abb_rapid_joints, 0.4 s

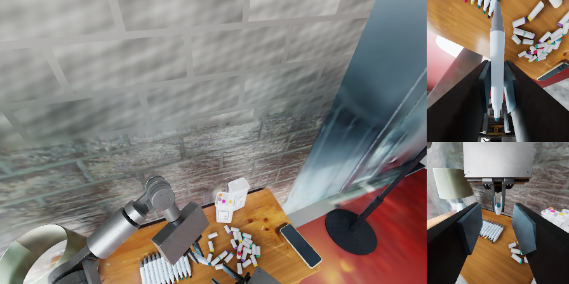R joints 67 -103 58 74 -55 23 -154, 243 -21 238, 64 76 -12, 77 -64 0, 37. L joints -109 -110 136 -83 -26 104 -108, 308 53 206, -27 -33 -90, 77 -64 1, 14. Torso joints 148. Base. Camera 71 0 879, 75 0 -66, 0 -100 0
T_ROB_R: MoveAbsJ [67.2,-103.3,57.9,73.8,-54.8,23.0,-154.1], vmax, fine, tool0;
T_ROB_R: g_MoveTo 36.7;
T_ROB_L: MoveAbsJ [-109.0,-110.3,136.5,-83.3,-26.4,104.1,-108.1], vmax, fine, tool0;
T_ROB_L: g_MoveTo 13.9;
Set_torso [148.0];
Set_base [0.0,0.0,0.0];

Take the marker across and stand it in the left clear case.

T_ROB_R: MoveAbsJ [67.8,-103.9,58.0,73.0,-54.7,22.7,-154.1], vmax, fine, tool0;
T_ROB_R: g_MoveTo 29.3;
T_ROB_L: MoveAbsJ [-109.0,-110.5,136.4,-83.2,-26.3,104.2,-107.9], vmax, fine, tool0;
T_ROB_L: g_MoveTo 8.8;
